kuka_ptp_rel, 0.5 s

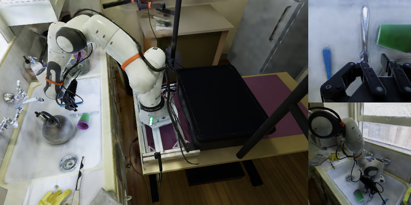R joints -28 52 2 -103 -10 143 -19, 496 -255 95, -23 3 -97, -1 100 3, 34. Camera 81 607 1058, -11 -64 -76, -99 17 0

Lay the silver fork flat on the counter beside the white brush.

PTP_REL {A1 -0.19, A2 2.23, A3 -0.13, A4 1.48, A5 -0.29, A6 0.77, A7 -0.58}
GRIP(34.0)
